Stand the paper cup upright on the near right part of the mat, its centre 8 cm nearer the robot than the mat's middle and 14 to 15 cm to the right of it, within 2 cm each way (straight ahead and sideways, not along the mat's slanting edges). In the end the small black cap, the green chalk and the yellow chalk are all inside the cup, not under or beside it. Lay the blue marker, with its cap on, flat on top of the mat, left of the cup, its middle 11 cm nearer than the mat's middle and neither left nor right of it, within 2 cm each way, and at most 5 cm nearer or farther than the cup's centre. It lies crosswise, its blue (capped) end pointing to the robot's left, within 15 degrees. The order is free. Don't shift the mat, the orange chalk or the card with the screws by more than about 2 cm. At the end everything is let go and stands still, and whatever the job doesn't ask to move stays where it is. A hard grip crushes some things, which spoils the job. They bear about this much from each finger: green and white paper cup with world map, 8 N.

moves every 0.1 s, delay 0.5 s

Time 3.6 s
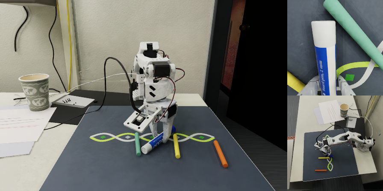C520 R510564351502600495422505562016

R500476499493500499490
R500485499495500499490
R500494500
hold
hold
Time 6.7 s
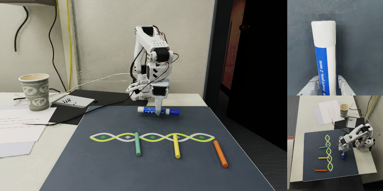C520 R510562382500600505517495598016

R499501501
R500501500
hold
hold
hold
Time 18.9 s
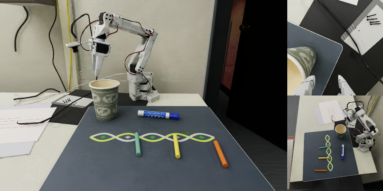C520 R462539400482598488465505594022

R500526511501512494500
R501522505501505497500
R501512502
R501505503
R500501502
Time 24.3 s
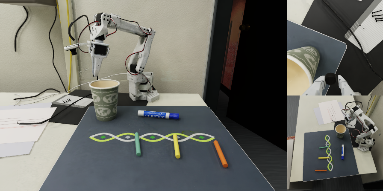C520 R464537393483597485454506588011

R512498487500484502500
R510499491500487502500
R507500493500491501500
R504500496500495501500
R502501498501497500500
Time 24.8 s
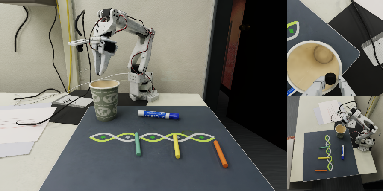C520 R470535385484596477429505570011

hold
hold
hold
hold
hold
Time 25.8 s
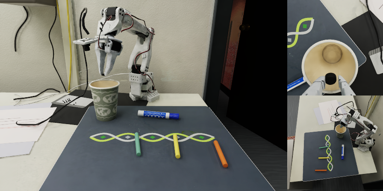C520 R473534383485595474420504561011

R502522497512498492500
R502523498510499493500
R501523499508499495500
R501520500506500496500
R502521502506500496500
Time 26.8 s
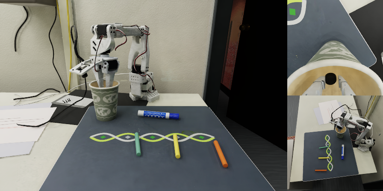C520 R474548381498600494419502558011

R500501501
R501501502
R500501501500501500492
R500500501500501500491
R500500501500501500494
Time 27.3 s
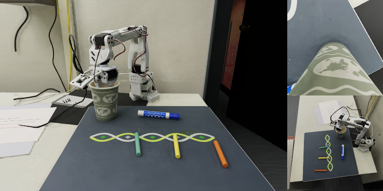C520 R474552381501600498418502558014

hold
hold
hold
hold
hold
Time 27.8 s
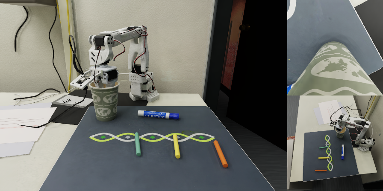C520 R474552381502600499418502558015

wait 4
R500489499495499503500
R500477499491499506500
R499464499485500509500
R499456498482500511500
R502465483484493510500
R505478468488485508500
R512500456496478504500
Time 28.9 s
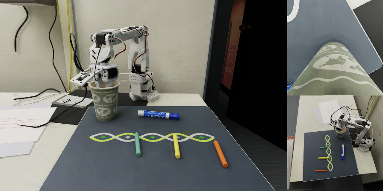C520 R474548381498600492418503558015

R518515449500475503500
R525526450502475502505
R528529453502477502505
R531532458502479502500
R532534461501479502500
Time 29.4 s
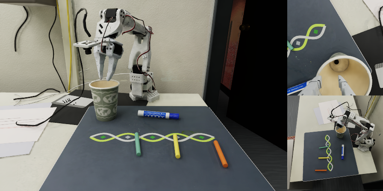C520 R476535370488594469409502542015

R526528472501484502500
R521521481501489501500
R514512489499493501500
R510509494499495501500
R504504496
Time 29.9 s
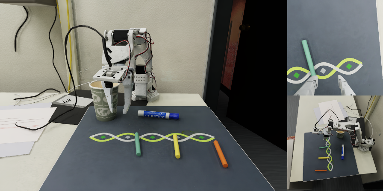C520 R489549347497594467400498503020

R503503499
hold
hold
hold
R503510499502499500500
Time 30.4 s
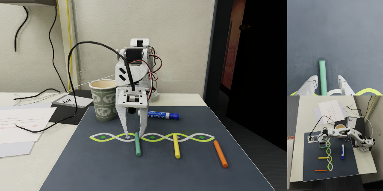C520 R495555341500594466400497492020

R504517499503499500500
R505521499504499500500
R505520498
R504514498
R502509500
R501505501501500500480
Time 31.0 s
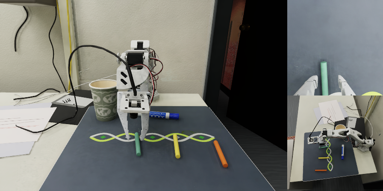C520 R496559341500595468400497491020

R501503501501499500480
R501503501501500500490
R501503501501500500492
R501502501501500500492
R500502501501500500492
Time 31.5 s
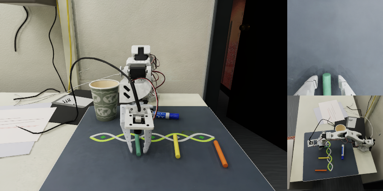C520 R497563339501594467401497490010

R500497501500500500492
R500491501
R500482500497500500492
R500475500496500500492
R500481499497500500492
R500492499
R500496499
R501498500
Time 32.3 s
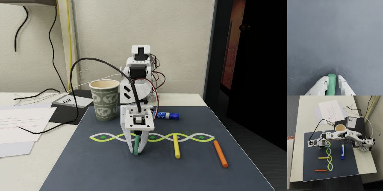C520 R497561339501594467401497490008

R501498500
R500498500
R500498500
hold
R497495502498501500492
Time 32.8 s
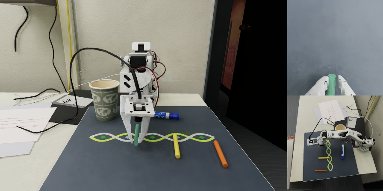C520 R497558340501594466401497490008

R494491504497503500492
R487478507492507500492
R481470511489510499492
R475463515486512500492
R474462518485513500492
R475464519484514500492
R475467520484514500492
R477472521484514501492
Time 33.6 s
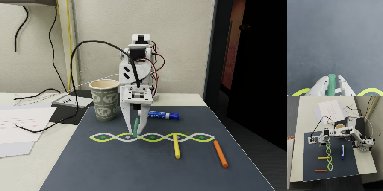C520 R495550343499591458400497496008

R479473521484514501492
R480477523484514502492
R481480523484513502492
R483485524485513502492
R484486524484514503492
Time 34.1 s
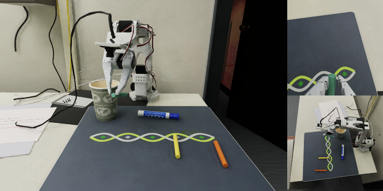C520 R483533353487577437402498519008

R486488524484513503492
R487488525484513504492
R489494525485513504492
R490499524485513505492
R494514515490508503492
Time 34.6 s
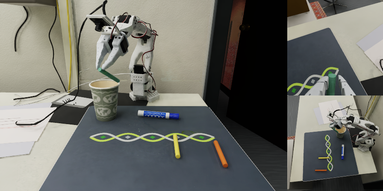C520 R475524364469558424408503540008

R496525508495505502492
R498531503498503500492
R498530501
R499526501
R498521502
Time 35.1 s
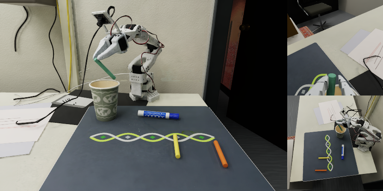C520 R471523375451536421417508555008

R498511501
R498503501
R498499500498501501514
R498499501499501501511
R499500501499501500508
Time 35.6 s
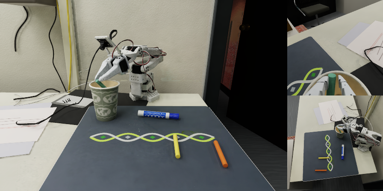C520 R470537376450536421418509556008

hold
hold
hold
hold
hold
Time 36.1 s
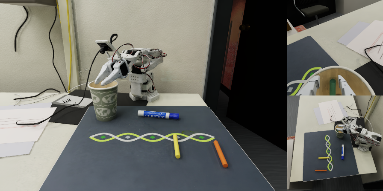C520 R470538376449534421418509557018

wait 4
R500490500501500500500
R500482500503500499500
R504482489506495495500
R509489478510491492500
R518505467514485489500
R525515461514483489500
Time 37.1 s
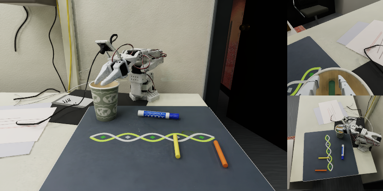C520 R470538376449536422418509557018

R532521459516482489500
R536521459516482491500
R544524461518481492500
R549526463519482493500
R549524470518483495500
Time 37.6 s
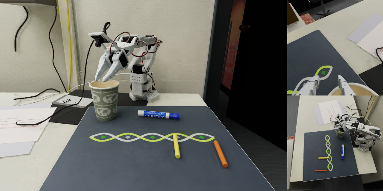C520 R475536365468556423412512546018

R549524475517484497500
R545521481514487498500
R542519485512489499500
R533514490509491500500
R525511494507493501500
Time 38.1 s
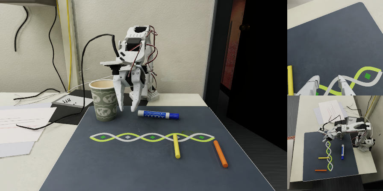C520 R496546346498579439404516522018

R516508497505495501500
R511506499503496500500
R507503500
R505501500
R504501501
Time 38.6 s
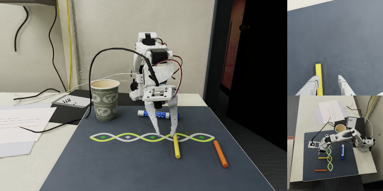C520 R513554339509589455401514510018

R504502501
R504502501
R503501501
R502501501
hold
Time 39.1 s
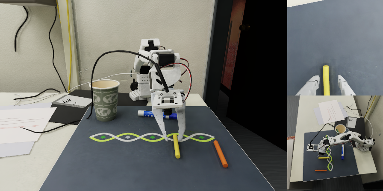C520 R515555338509590457401514508018

hold
hold
hold
R502510500501500500500
R504520500503499500500
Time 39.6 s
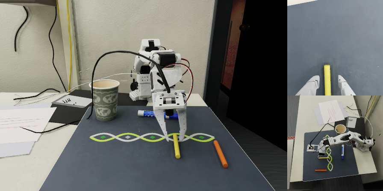C520 R516555338510590458401514507018

R504525501504499501500
R504522501504499501500
R502511501
R501505500501500500482
R500501500500500500482
R500501500500500500491
R500501500500500500492
R500500500500500500492
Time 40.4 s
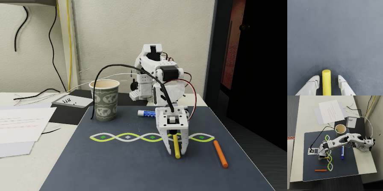C520 R517564339509593463401512506018

R500495500499500500492
R500489500498500499492
R500481499496500499492
R500476499495500499492
R500485500
R500495501
R500501502
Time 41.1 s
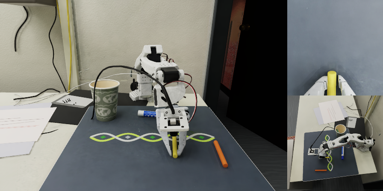C520 R518562338510592462401513506009

hold
hold
R500498500
hold
hold
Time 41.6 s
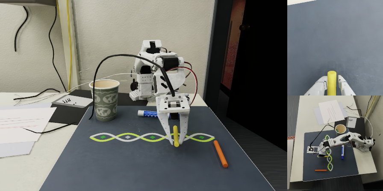C520 R518557338510590458401514505009

hold
R495494501498501500492
R489489503497503499492
R477477504492506499492
R468468507488508500492
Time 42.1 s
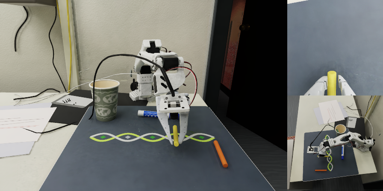C520 R518557338511590457401514505009

R461462510486510500492
R460462513485510501492
R461465516484511502492
R462467518484511503492
R463471520485511504492
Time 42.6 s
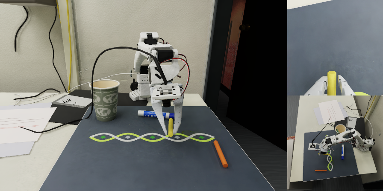C520 R511549341509586449402516511009

R465475521485512505492
R469479523485511506492
R471482524486511507492
R473486525487512507492
R474487526487513508492
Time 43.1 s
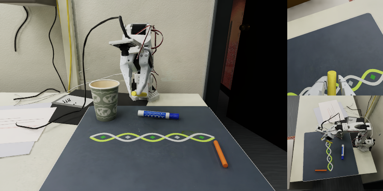C520 R493531350495570428405518524009

R477488527487512509492
R479489527487512509492
R482494527489512510492
R484499528490512510492
R490513518493509507492
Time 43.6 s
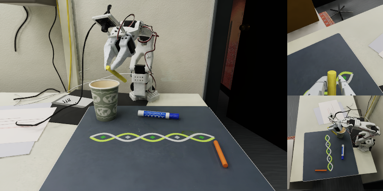C520 R479523362473549417409515539009

R495524508496505504492
R498530503
R498528502
R497524501
R498519501
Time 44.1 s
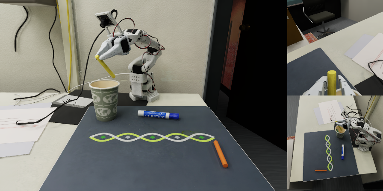C520 R472523375451527417416511553009

R498510501
R498503501
R498499501500501501514
R498500501501501501510
R498500501501501501507
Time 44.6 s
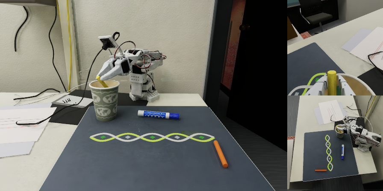C520 R472536375450527417416511554009

R498499501
hold
hold
hold
hold
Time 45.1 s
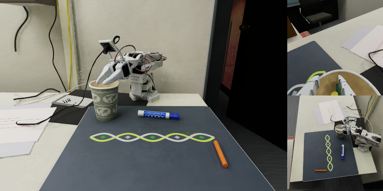C520 R472537375450527418416511554018

hold
hold
hold
hold
R500490500501500499500
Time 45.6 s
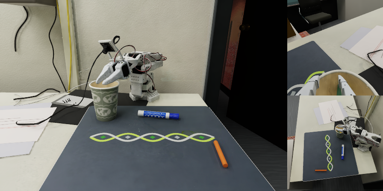C520 R471537375450527418417510554018

R500480501503500498500
R496478509510504494500
R494479516516507489500
R493486521519510486507
R492493524520512484507
R494495523518512485507
R496495520515510486500
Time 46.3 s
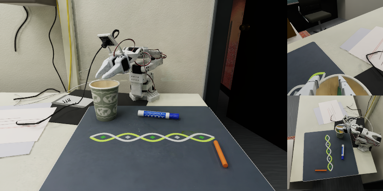C520 R471532377450535421418510557018

R497497515511508489500
R498498510508506492500
R499499505504503496500
hold
hold
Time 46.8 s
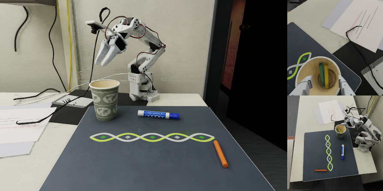C520 R468527389452571448433508573026

hold
hold
hold
hold
hold
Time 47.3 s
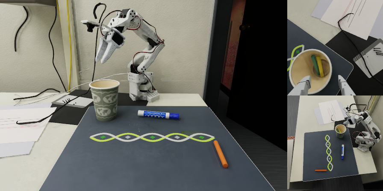C520 R468527391454577455437507577026

hold
hold
hold
hold
hold
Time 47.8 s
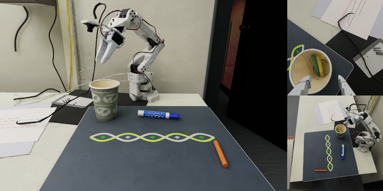C520 R468527391455577456437507577026

hold
hold
hold
hold
hold
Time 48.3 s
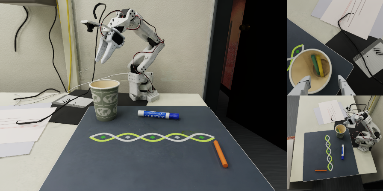C520 R468527391455577456437507577026

done
